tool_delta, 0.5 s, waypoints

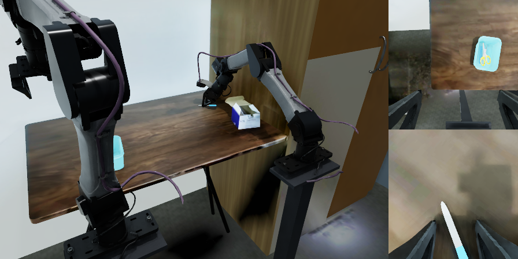R 55 535 1251, -52 83 20, 37 1 93, 45. L -356 241 641, -21 90 39, 88 0 48, 89. Camera 549, 0 48 88, 100 0 0

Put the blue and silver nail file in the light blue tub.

R490496510501499500494 L500500500
